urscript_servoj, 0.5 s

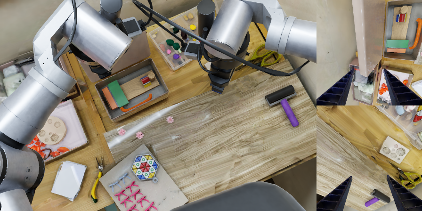R joints -82 -58 81 -86 -91 80 -90, 385 -244 85, -8 -5 -100, 73 -68 -3, 75. L joints -90 32 -60 -69 65 90 116, 519 70 194, 28 3 -96, -95 -13 -28, 63. Camera 181 19 957, 21 -7 -97, -32 -95 0
servoj([-1.4279, -1.0119, 1.4165, -1.5002, -1.5816, 1.3947, -1.5715]) # right
rq_move(71) # right
servoj([-1.5640, 0.5662, -1.0423, -1.2042, 1.1388, 1.5739, 2.0255]) # left
rq_move(99) # left

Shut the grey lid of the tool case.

servoj([-1.2901, -1.3110, 1.4188, -1.5606, -1.6764, 1.3447, -1.3235]) # right
rq_move(15) # right
servoj([-1.5077, 0.5022, -1.1058, -1.2012, 1.0501, 1.4921, 1.9471]) # left
rq_move(98) # left
